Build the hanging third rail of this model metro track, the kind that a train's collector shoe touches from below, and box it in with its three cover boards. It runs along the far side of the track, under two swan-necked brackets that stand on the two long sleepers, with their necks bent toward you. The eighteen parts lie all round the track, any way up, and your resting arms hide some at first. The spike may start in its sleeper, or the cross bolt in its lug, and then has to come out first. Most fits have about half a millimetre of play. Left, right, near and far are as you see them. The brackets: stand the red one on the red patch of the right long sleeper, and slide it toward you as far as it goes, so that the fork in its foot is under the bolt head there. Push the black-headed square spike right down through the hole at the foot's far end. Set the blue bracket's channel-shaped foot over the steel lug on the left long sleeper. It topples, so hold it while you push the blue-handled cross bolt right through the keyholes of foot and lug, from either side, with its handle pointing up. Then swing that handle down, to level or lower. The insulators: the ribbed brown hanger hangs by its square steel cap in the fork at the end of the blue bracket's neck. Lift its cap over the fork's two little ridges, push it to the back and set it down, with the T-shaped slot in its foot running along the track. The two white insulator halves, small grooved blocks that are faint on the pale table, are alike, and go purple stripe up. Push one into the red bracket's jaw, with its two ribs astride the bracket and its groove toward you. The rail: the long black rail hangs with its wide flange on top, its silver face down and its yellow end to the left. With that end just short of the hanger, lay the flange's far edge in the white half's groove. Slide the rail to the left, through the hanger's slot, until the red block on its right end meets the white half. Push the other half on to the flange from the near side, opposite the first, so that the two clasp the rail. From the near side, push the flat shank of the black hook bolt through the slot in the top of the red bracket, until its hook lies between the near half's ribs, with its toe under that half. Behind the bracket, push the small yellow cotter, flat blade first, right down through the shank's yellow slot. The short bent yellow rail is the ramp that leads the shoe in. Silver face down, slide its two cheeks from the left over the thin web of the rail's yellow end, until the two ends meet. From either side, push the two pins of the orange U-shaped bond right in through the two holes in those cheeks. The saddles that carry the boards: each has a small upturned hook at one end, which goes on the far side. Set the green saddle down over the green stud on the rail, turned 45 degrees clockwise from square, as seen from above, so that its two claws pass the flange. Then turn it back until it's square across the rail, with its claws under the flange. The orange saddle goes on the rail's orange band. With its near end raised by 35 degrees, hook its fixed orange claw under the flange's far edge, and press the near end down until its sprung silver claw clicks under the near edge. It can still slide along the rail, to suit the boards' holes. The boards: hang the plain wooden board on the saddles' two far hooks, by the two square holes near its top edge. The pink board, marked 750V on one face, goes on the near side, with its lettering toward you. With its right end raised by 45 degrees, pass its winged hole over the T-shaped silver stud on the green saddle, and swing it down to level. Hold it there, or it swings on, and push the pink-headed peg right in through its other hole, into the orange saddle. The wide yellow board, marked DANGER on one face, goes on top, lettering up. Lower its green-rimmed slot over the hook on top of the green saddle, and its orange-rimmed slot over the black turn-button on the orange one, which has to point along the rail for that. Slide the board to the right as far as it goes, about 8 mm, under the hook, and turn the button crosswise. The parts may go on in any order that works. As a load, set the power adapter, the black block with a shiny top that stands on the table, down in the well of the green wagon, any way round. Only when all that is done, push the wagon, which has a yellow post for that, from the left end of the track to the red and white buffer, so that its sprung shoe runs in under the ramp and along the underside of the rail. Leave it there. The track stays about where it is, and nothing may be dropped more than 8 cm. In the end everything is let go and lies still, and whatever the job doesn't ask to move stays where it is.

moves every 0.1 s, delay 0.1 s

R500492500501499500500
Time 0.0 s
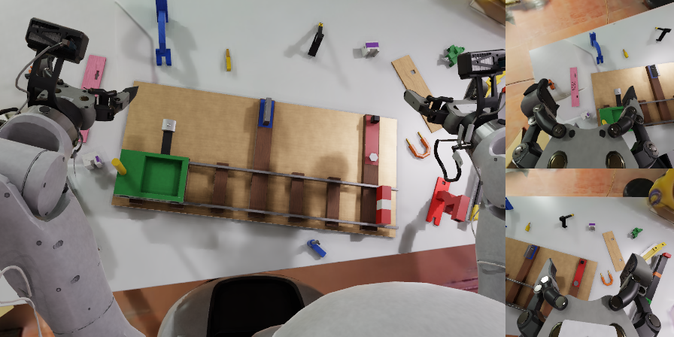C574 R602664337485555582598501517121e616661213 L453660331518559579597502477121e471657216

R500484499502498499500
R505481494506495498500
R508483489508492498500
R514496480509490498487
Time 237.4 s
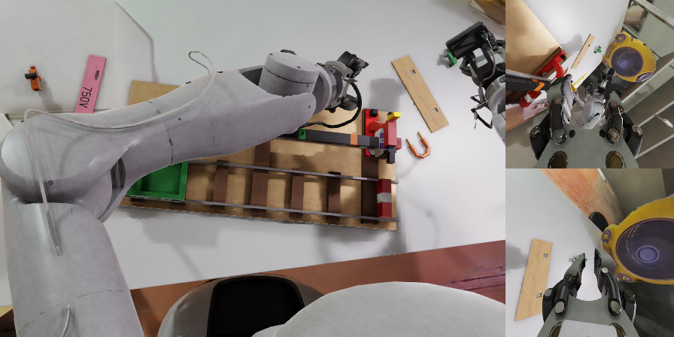C574 R635681371499549587570438536016e658633242 L570671341569559541516431571055e459612277

R486528470473511509500e489509505
R483525465473509508500e489509505
R479521459474507507500
R477518454474505506500
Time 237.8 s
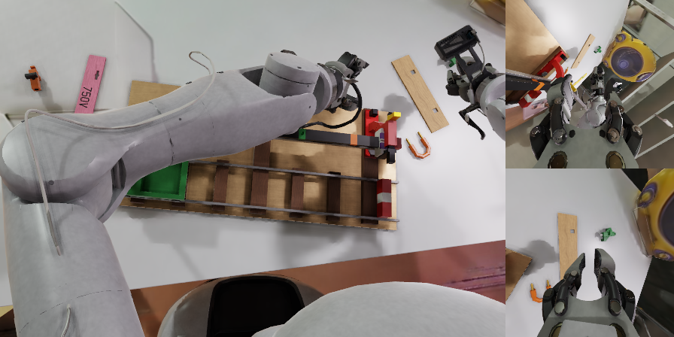C574 R631692358503577563582461543016e655635244 L570671340570559541516431571055e460612277

R476511452474504505500
R476507450474502505500
R477503454478501505500
R480501458480500503500
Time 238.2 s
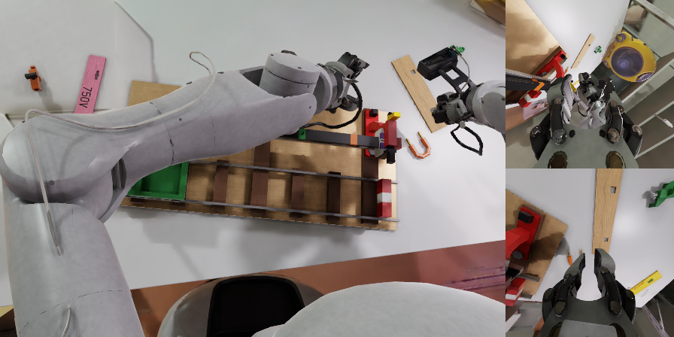C574 R622698337499596528587487548016e653636246 L570671340570559541516431571055e460612277

R485504469485499502500e503491508
R488508480491499502500e506488508
R500516490495499499500
R501521497
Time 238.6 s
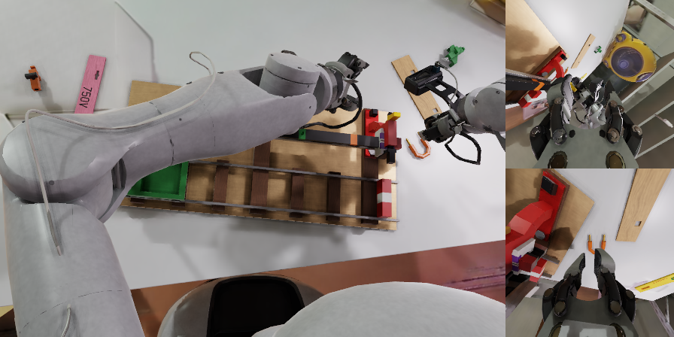C574 R616700325495599510587500550016e654634249 L570671340570559541516431571055e460612277

R499519498
R498515497e503494504
R498508498e505492504
R503502499
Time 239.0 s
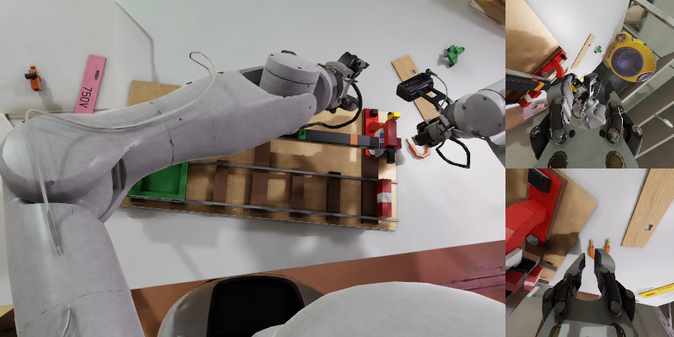C574 R616707324495600509587500550016e654633249 L570671340570559541516431571055e460612277

hold
hold
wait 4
R500507500
R500515500
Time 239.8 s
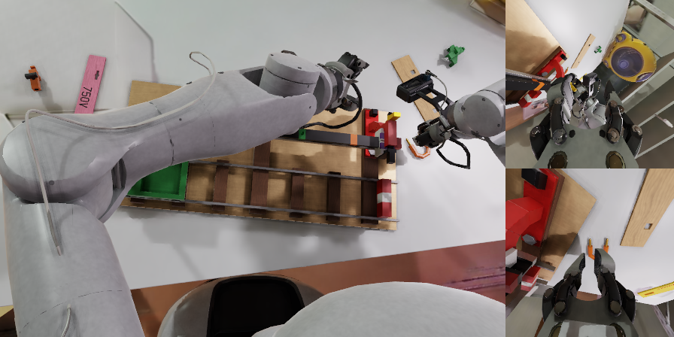C574 R616707325495600509587500550016e654633250 L570671340570559541516431571055e460612277

R499518498
R498516498e498498505
R499513499e500496506
R502509500
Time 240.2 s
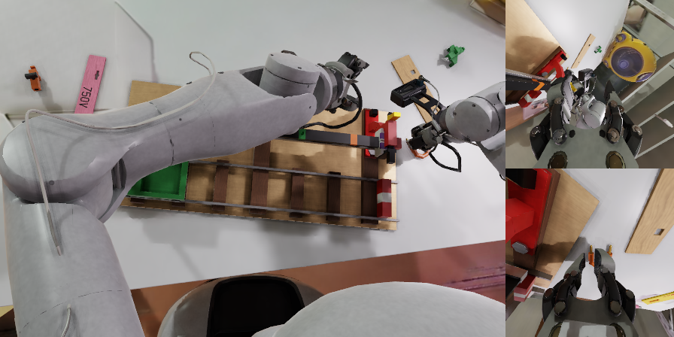C574 R615714324495599509586500550016e653633250 L570671340570559541516431571055e460612277

R501506500
R499505500
R499503500499500500484
R499502499499500500484e500497503
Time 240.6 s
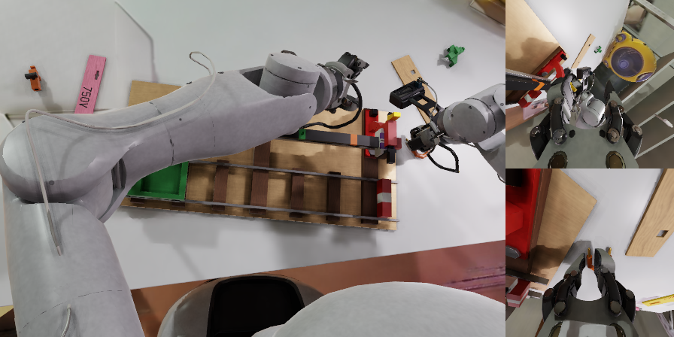C574 R616716325495600509587500550013e653633251 L570671340570559541516431571055e460612277

R499501499500500500491
R500501499500500500491
R500501499500500500491
R500498499
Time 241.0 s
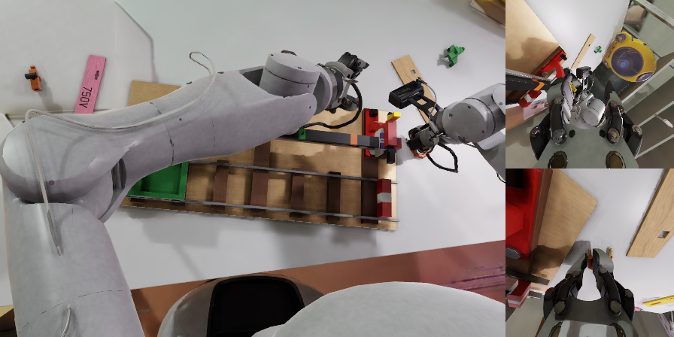C574 R616716325495600508587500550010e653632252 L570671340570559541516431571055e460612277

R500495499
R500488500
R500483501
R500477503
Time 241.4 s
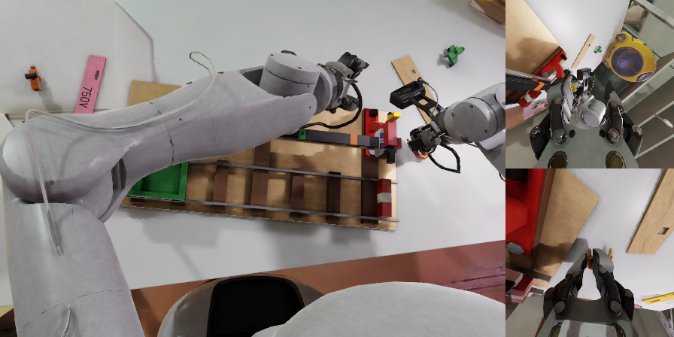C574 R616713324495600508587500550010e655630252 L570671340570559541516431571055e460612277

R500475502e509484505
R500483503e507486505
R503493503
hold
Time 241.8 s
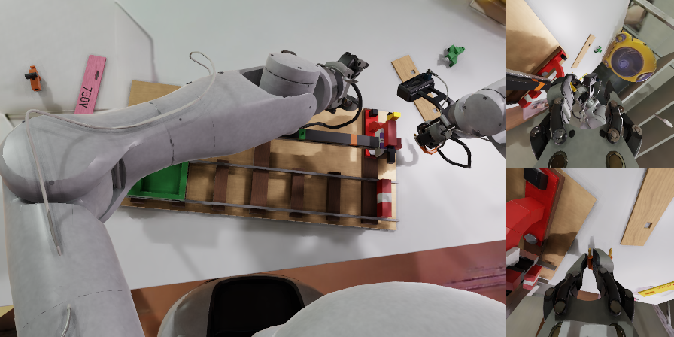C574 R616706324495600508587500550010e657627252 L570671340570559541516431571055e460612277

hold
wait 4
R500493500499501501491 L501501501
R499486500499502502491 L503502502
R499482503498508508491 L504503502
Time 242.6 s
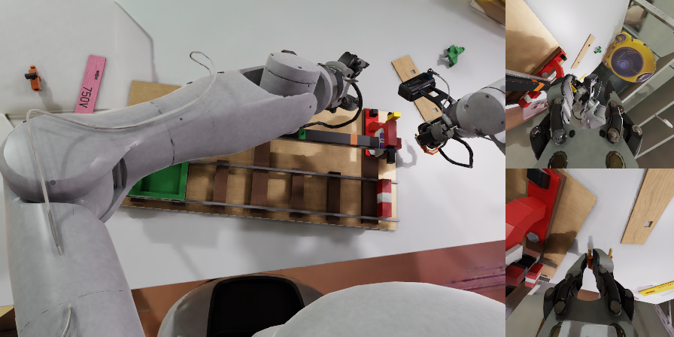C574 R616705324494600507587502549010e657626252 L570671341569559542516431571055e460612277

R497482504496513513491 L504504502
R496485510494518517491e504492502 L504504502
R491487513492520520491e500494505 L504504502
R491489518492521520491 L506505502
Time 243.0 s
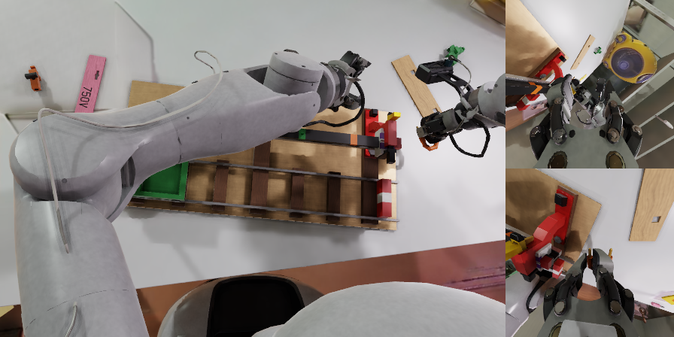C574 R612697327470595503592529526010e658625253 L572673342569559541516431571055e463613278

R486491519492522521491 L507506503
R483494518490522521491 L507507503
R483496517490522522491 L507507504
R482495518490521522491 L507507504
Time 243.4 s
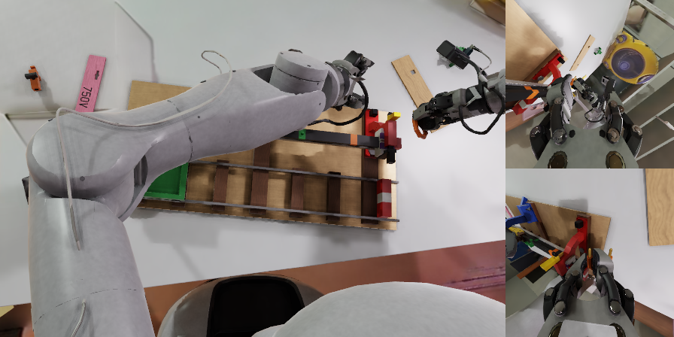C574 R606694334445584505584555495010e655627254 L574675343569559541516431571055e466614278

R483496517489521522491e489509505 L507506503
R482495518488521523491e488509505 L506505502
R485497516488520521491 L505505502
R483496517488520522491 L504504502
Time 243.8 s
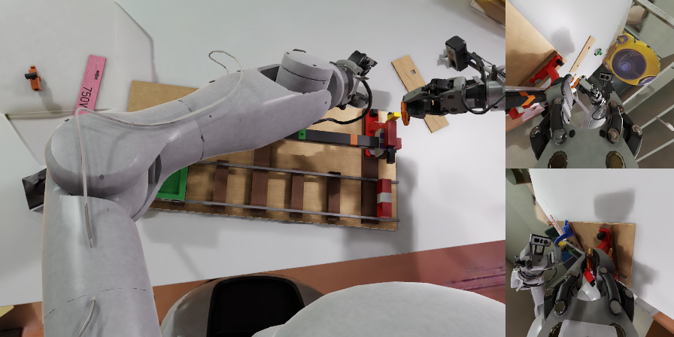C574 R599690342422560516550576459010e650632256 L577677345569559541516431571055e470615279

R482496517487520523491 L504504502
R482497517486519523491 L504504502
R482496516487519523491 L504504502
R483496515488516520491 L503503501
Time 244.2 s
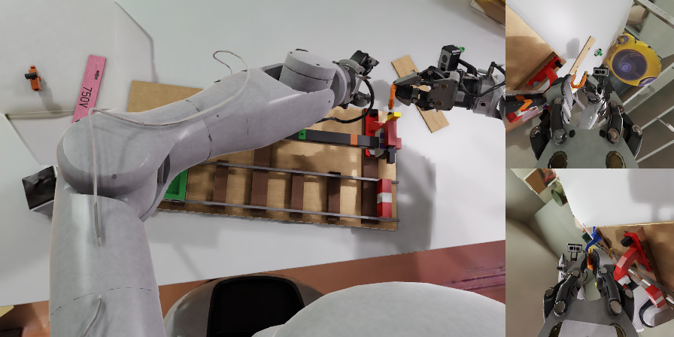C574 R593688349413539529514578438010e644637256 L578678346569559541516431571055e472615279

R484497512489513517491 L503502500
R485497513493509512491 L502502500
R485497512496505507491 L502503501
R489496510498503504491 L502503501
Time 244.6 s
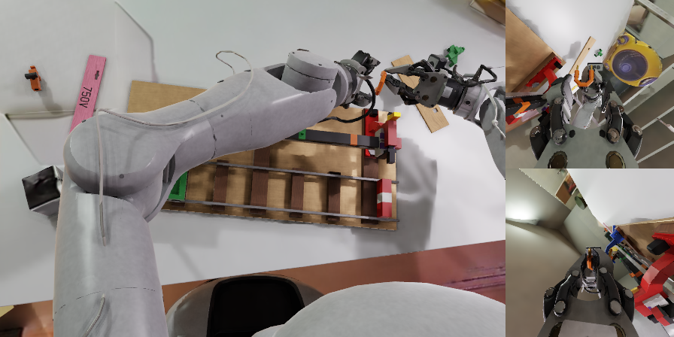C574 R587687355412525541486568428010e638642256 L579679346569559541516431571055e473616279

R491495508 L502502500
R496499505 L502501500
R498499502
hold
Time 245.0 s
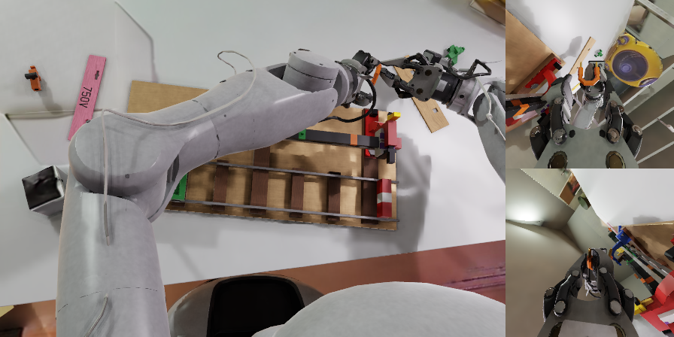C574 R585686357412523542484568429010e636642258 L580680347569559541516431571055e474616279

R498501499
hold
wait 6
L503504502500501499500
L506507504499501498500
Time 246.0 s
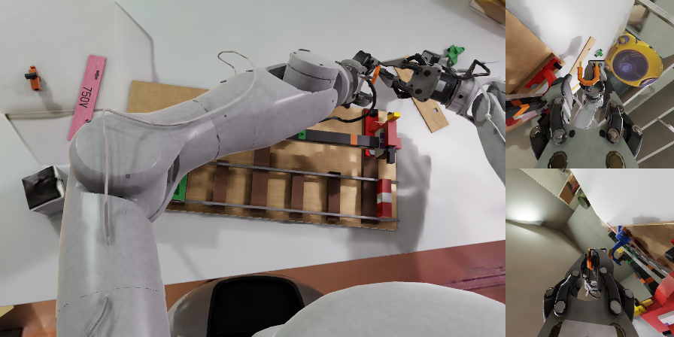C574 R585686357412523542484568429010e635642258 L580680347570558541516431571055e475616279

L504506503
L504505503
L505505503
L505505503
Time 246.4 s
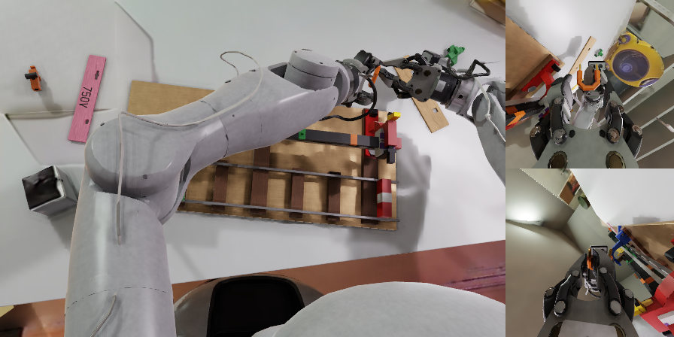C574 R585686357412523542484568429010e635642258 L583683348571558540515432571055e478617279

L503503502
L503503502
L504504502
L503503501
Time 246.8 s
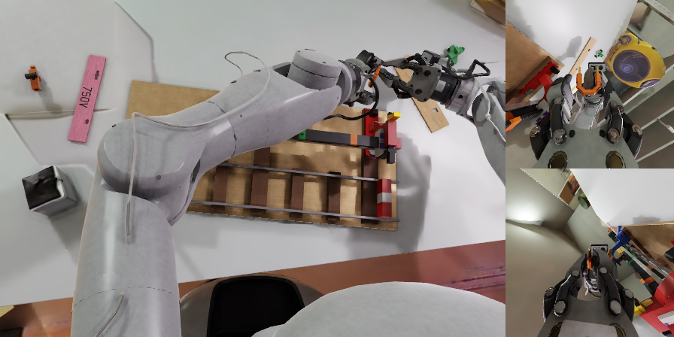C574 R585686357412523542484568429010e635642258 L584684349571558540515432571055e481617279

L502502501
L502502502
L502502501
hold
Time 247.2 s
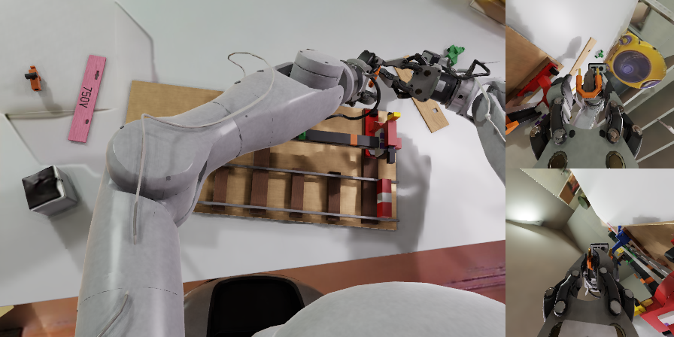C574 R585686357412523542484568429010e635642258 L585685350571558540515432572055e483618279

L500500500500500500460
L500500500500500500460
L500499500500500500460
L500499500500500500460
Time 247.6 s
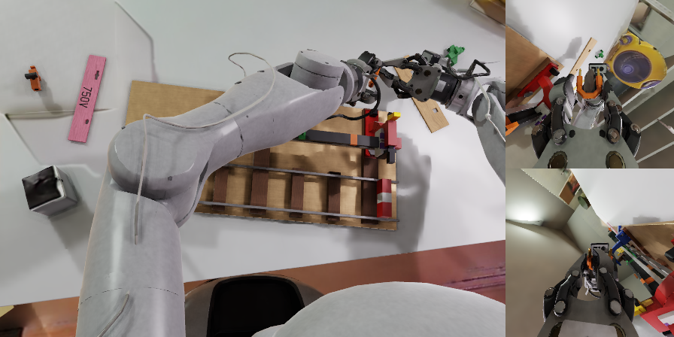C574 R585686357412523542484568429010e635642258 L585685350571558540515432572048e483618279

L500499500500500500460
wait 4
R500500500500500500514
R500500500500500500511
R500500500500500500508
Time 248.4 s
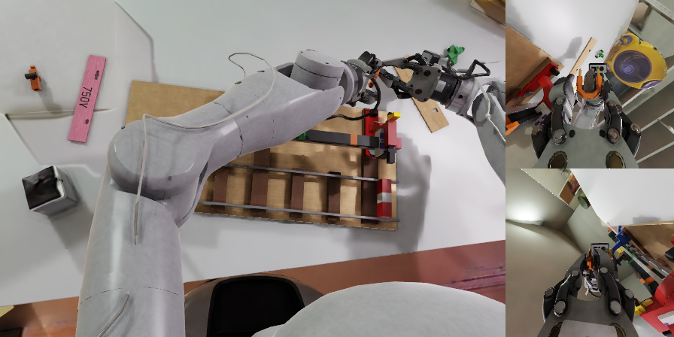C574 R585686357412523542484568429015e635642258 L585685349571558540515432572048e483618279

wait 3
R503499499
R506498498
R512497496
R515496494
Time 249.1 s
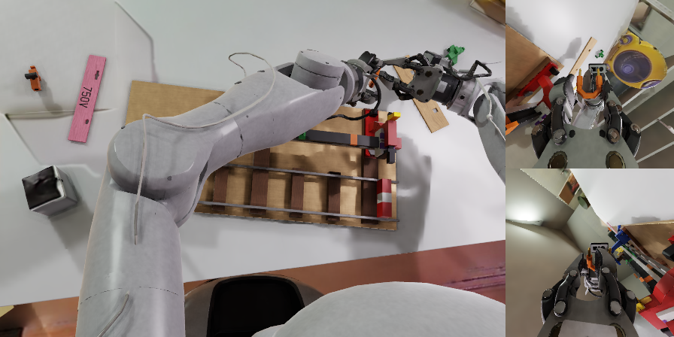C574 R587685356412523541484568429020e637642257 L585685349571558540515432572048e483618279

R511497496
R510497497
R509497496
R510497496
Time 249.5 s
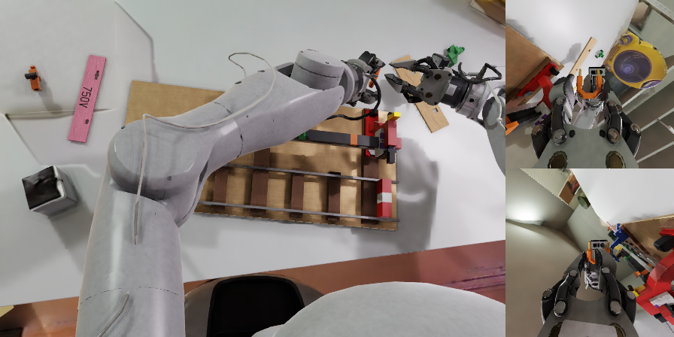C574 R590685355412523541484568429020e639642255 L585685350571558540515432572048e483618279

R509497497
R508497497
R508498497
R507498497
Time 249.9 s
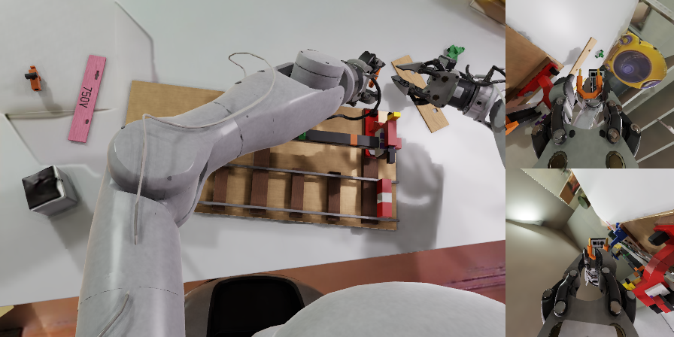C574 R593684353412523541484568429020e641641254 L585685350571558540515432572048e483618279

R507498498
R504498499
R502498500
hold
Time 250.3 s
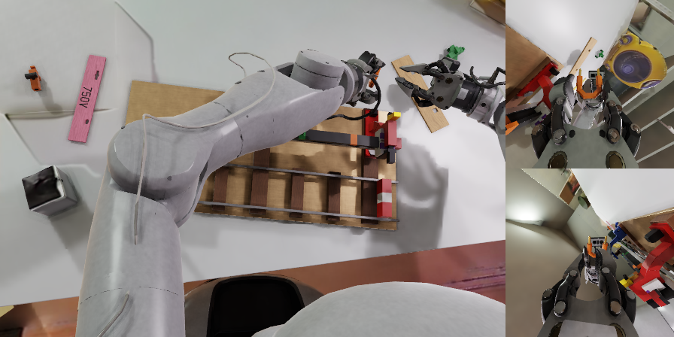C574 R595684353412523541484568429020e642641253 L585685350571558540515432572048e483618279

hold
hold
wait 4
R508498497501500498500 L496493498501501501490
R515497494502499497500 L492486495501502501490
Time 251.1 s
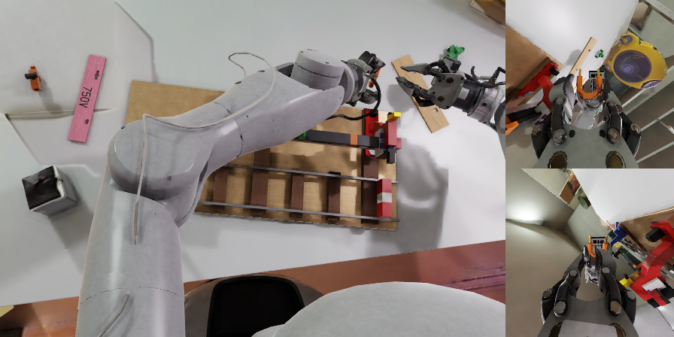C574 R595683352412523541484568429020e643641253 L585684349571558540516432571048e482617279

R523499495506497489500 L486477491505509504490
R525501497509496481500 L482470488509516507490
R530503504512494475500 L472469484515518509490
R533506509514493471500 L465472479518519511490
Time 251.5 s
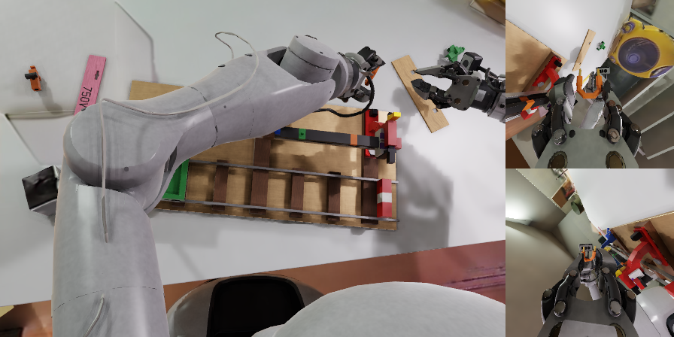C574 R604683351416536540502576435020e648637251 L578674345573559535531427560048e471610281

R534506515515493470505 L459482473520516513490
R533506517515493470505 L456486472523512514490
R532507517514493470506 L455494468522508516490e455482481
R531507517515492470500 L455496469522505517490e460486479
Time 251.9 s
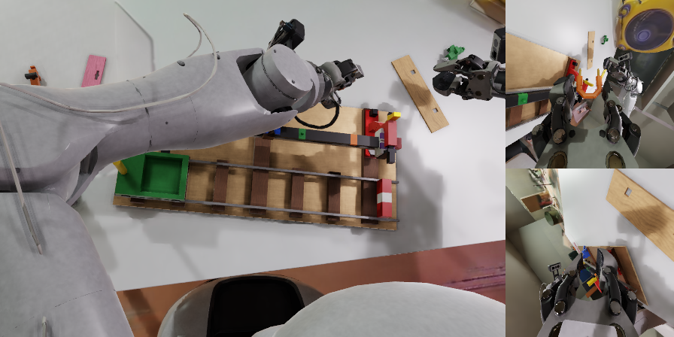C574 R619687357434562543543577454025e654631252 L560667336568561540556421527048e453598278

R531507517515492470500 L456500468522503518490
R531508516514493471500 L455503468521501519490
R531508516514493471505e503498498 L456507467519499520490
R531508516514492470505e502500498 L456509468519497520490
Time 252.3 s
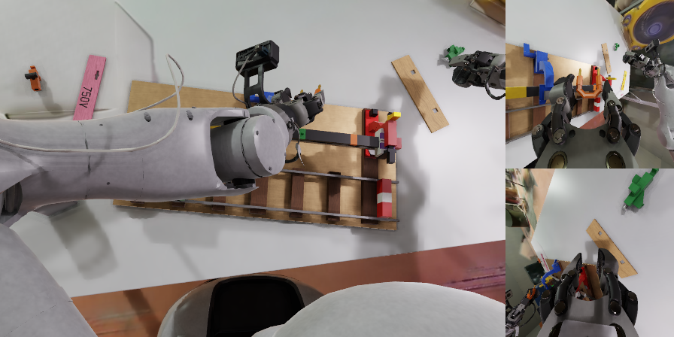C574 R635691364465577553582552477029e656626253 L538667324549561563579438498048e439594270

R528508517515492471500 L459516468518497521490
R528510517514492471500 L460524468516496522490
R521514516512493474500 L465534470514496523490
R514515517511494477500 L471542473514497523490
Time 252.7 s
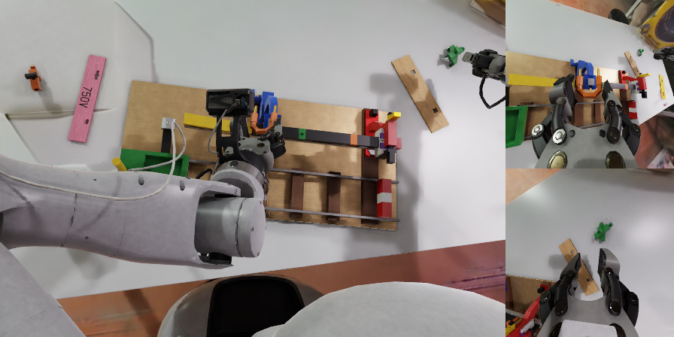C574 R646693371489575565598520493032e656627253 L521673316528553580593465491048e437599267

R504517516507496485500 L480546479512497521490
R498518515503497492500 L486547483510497519490
R497513512501498496500 L493538490506498512490
R497509509 L496531494502499506490
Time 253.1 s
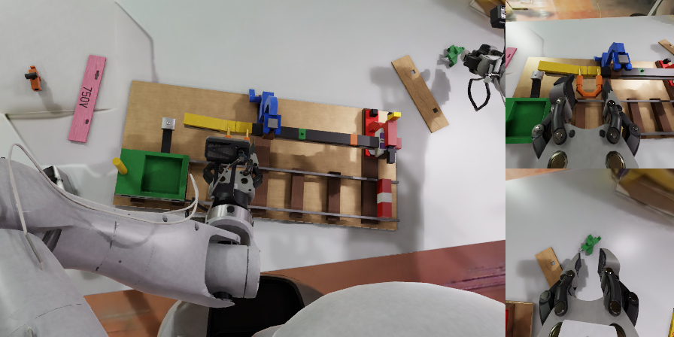C574 R649700378501570571600500499032e652629257 L512691310509542591600496492048e444617266

R498504506 L499518500
R498502502 L501512502
R498500501 L502506501
R498500501 L501502498
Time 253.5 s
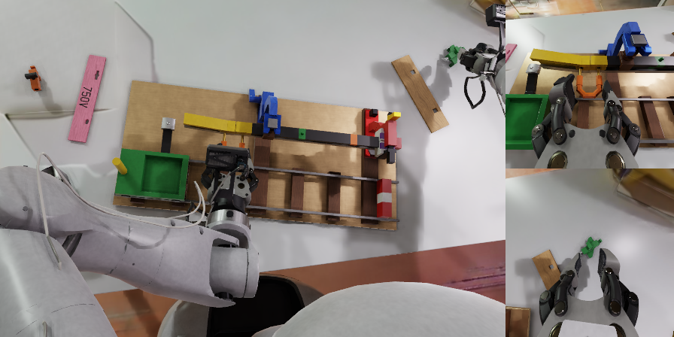C574 R649701379501570571600500499032e650629259 L511695311507540591600499493048e446621265

R498500501 L502501497
R498501500 L502501498
L501501498
L501501498
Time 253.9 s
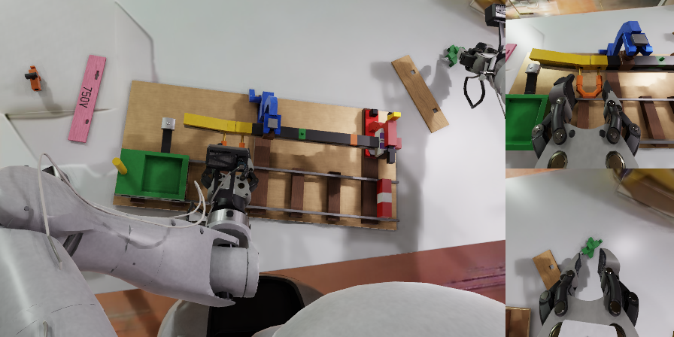C574 R649701379501570571600500499032e650629259 L511695311507540591600499493048e447621265

L501501498
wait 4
L501501502
L501501504500500498490
L500501503
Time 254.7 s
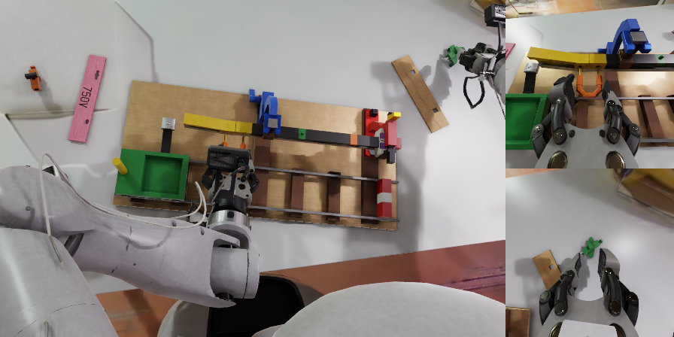C574 R649701379501570571600500499032e650629259 L512696311508541591600498492048e447621265

L499499503
L499499502
L499499502
L499499502
L499499502
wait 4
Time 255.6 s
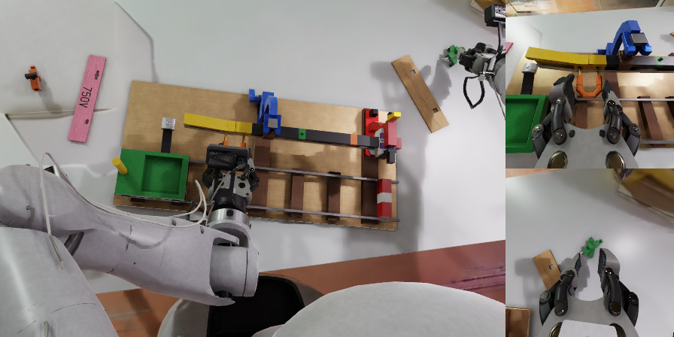C574 R649701379501570571600500499032e650629259 L512696312508541591600497492047e447621265

L500500502
L500500504
L500499504
L501499503
L501499503
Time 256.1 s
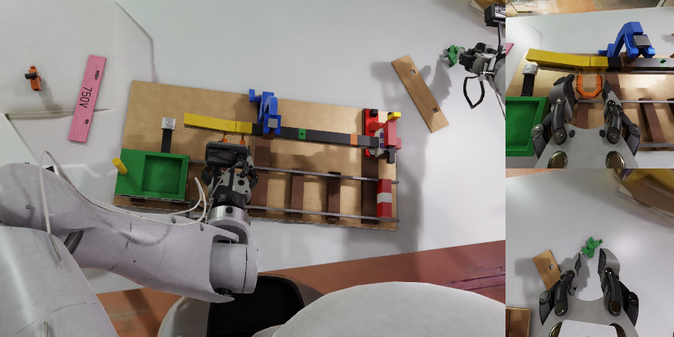C574 R649701379501570571600500499032e650629259 L512696313508541591600497493047e447620266

L501499503
L501500502
hold
hold
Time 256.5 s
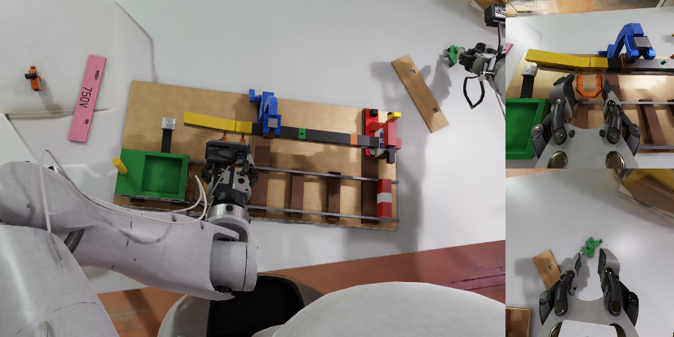C574 R649701379501570571600500499032e650629259 L512696314508541591600497493047e447620266

hold
L501499501501501500490
L501499501501502499490
hold
hold
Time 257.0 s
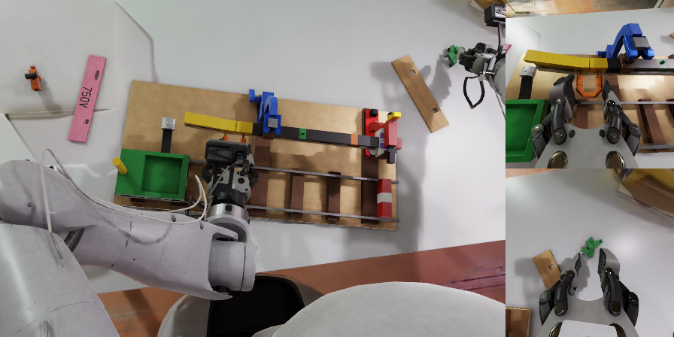C574 R649701379501570571600500499032e650629259 L512696314510540591600496491047e447620266

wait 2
L500500501
L500500502
L501499503
L501499503499500501490
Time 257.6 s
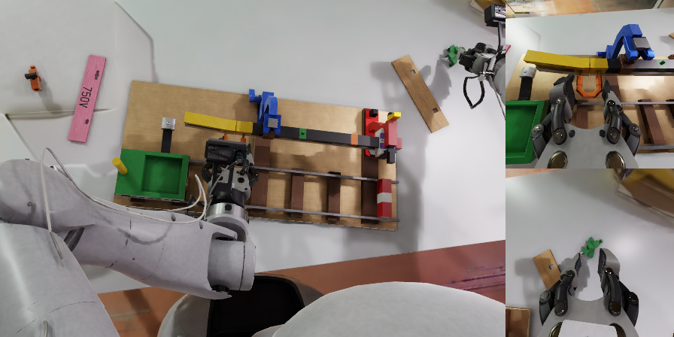C574 R649701379501570571600500499032e650629259 L512696314510540591600496491047e447619267

L501500502
hold
hold
hold
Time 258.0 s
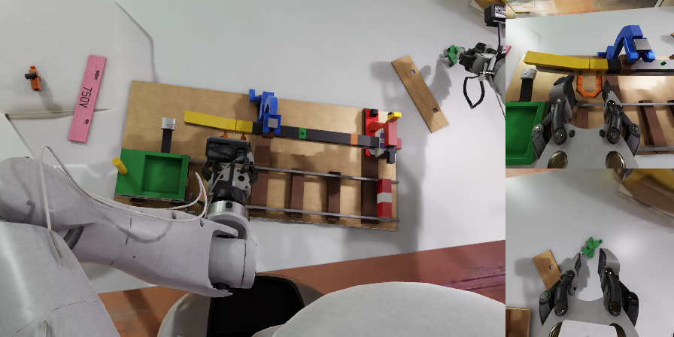C574 R649701379501570571600500499032e650629259 L512696315509541591600497491047e447619267

L501500502
L501500504
L501500503
hold
hold
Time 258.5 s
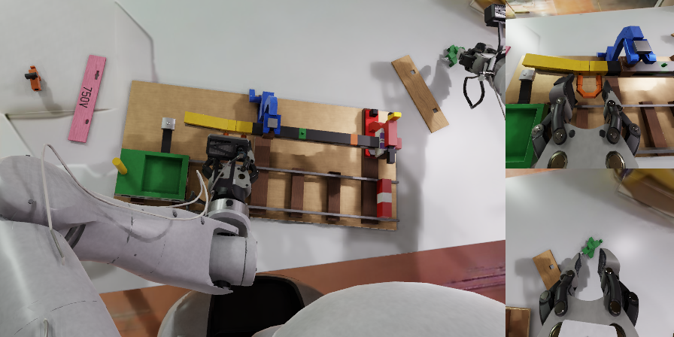C574 R649701379501570571600500499032e650629259 L512696316509541591600497491047e448619267

hold
L501500502
L501500503
L500500503
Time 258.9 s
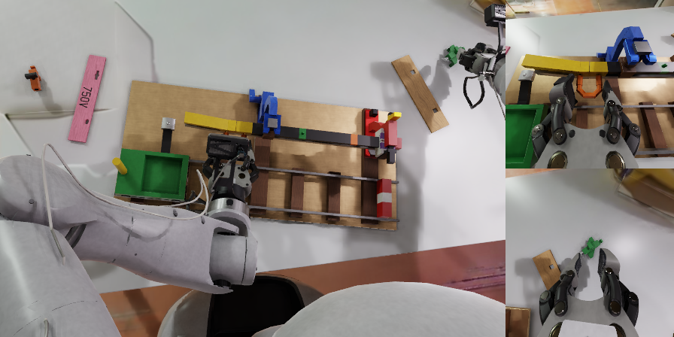C574 R649701379501570571600500499032e650629259 L512696316509541591600497491047e448619268

L500500503
L500500504
L500500504
hold
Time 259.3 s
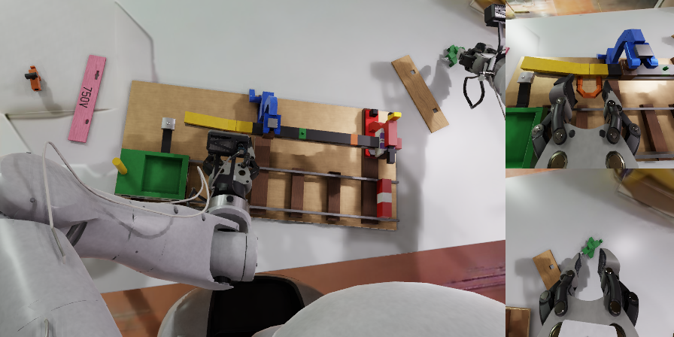C574 R649701379501570571600500499032e650629259 L512696317509541591600497491047e448618268

hold
hold
hold
L500500500500500500517
L500500500500500500517
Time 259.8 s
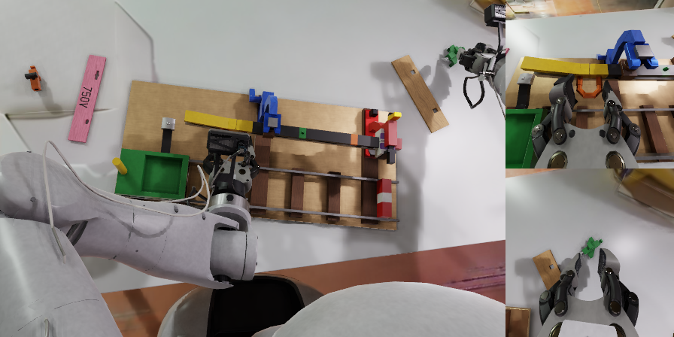C574 R649701379501570571600500499032e650629259 L512696318510541591600497491049e448618268

L500500500500500500514
hold
hold
hold
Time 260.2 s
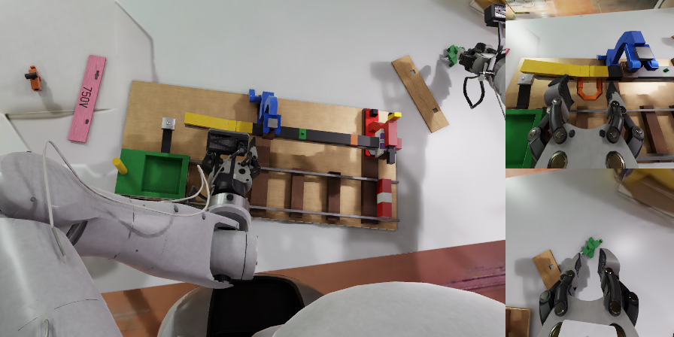C574 R649701379501570571600500499032e650629259 L512696318509541591600497491063e448618268

hold
L500499496
L500498494
L498497489
L497496486
L498498489
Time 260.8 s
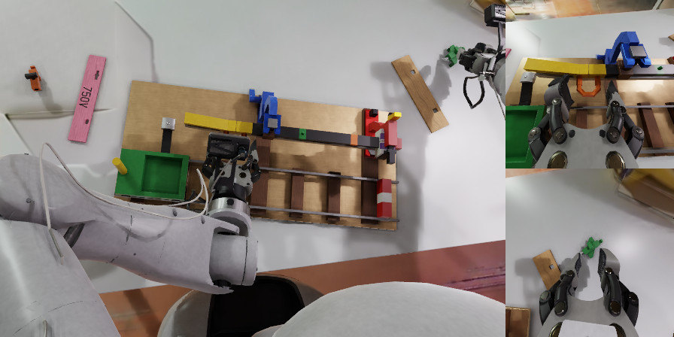C574 R649701379501570571600500499032e650629259 L513694315510540591600497490063e447618267

L499498491
L498497491
L498498491
L498498493
